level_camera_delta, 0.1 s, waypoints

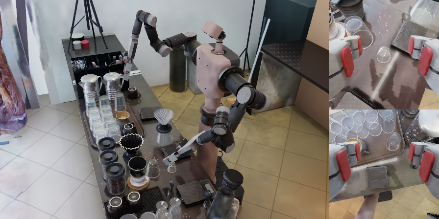R -263 965 1824, -27 96 -9, -7 7 99, 106. L 43 1156 1234, -50 77 41, 64 1 77, 106. Camera 1266, 0 56 83, 100 0 0

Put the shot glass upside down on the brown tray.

R501503499501499500499 L500506500500500500500
